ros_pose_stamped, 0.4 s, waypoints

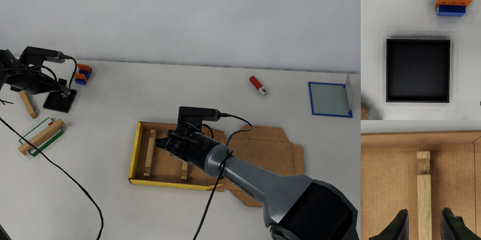R 314 -27 85, 34 -1 -94, -3 -100 0, 25. L 463 373 88, 34 -5 -94, -13 -99 0, 97. Camera 14 -31 821, 45 3 -89, 6 -100 0
right_pose: {position: {x: 0.3144, y: -0.0272, z: 0.0850}, orientation: {x: 0.985, y: -0.014, z: 0.172, w: 0.002}}
right_gripper: {position: 0.0252}
left_pose: {position: {x: 0.4632, y: 0.3731, z: 0.0876}, orientation: {x: 0.983, y: -0.065, z: 0.174, w: 0.013}}
left_gripper: {position: 0.0972}

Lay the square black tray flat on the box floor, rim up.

right_pose: {position: {x: 0.3144, y: -0.0274, z: 0.0848}, orientation: {x: 0.985, y: -0.014, z: 0.172, w: 0.002}}
right_gripper: {position: 0.0261}
left_pose: {position: {x: 0.4787, y: 0.3760, z: 0.0133}, orientation: {x: 0.984, y: -0.066, z: 0.168, w: 0.014}}
left_gripper: {position: 0.0970}
